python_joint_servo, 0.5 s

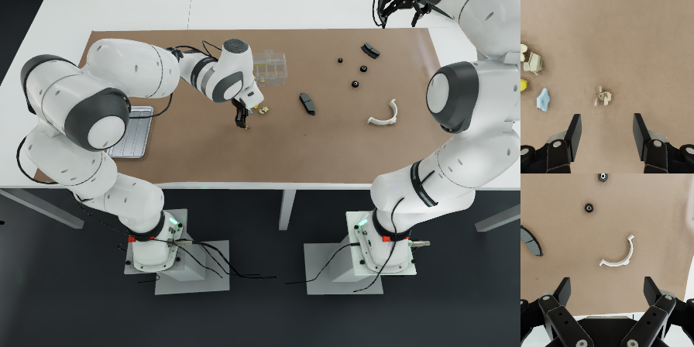R joints -1 -5 1 -99 -3 91 4, 520 -410 337, -6 -6 -100, -3 -100 6, 87. L joints -20 -3 -25 -137 0 136 57, 367 85 62, 0 0 -100, -99 16 0, 54. Camera -302 3 987, 43 2 -90, 1 -100 -2
right.servo_j([-0.015, -0.091, 0.014, -1.725, -0.052, 1.582, 0.064])
right.gripper.move(0.087)
left.servo_j([-0.348, -0.045, -0.442, -2.396, -0.002, 2.372, 0.995])
left.gripper.move(0.054)

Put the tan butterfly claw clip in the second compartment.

right.gripper.move(0.088)
left.servo_j([-0.348, -0.004, -0.442, -2.365, 0.022, 2.380, 1.015])
